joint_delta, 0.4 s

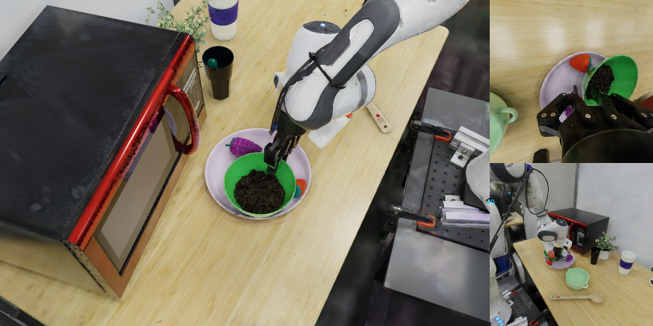R joints 7 16 9 -141 49 163 -17, 473 149 53, 8 31 -95, 25 91 32, 38. Camera 339 714 972, 19 -50 -84, -94 -35 0

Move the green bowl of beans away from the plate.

R500498501500503501497462
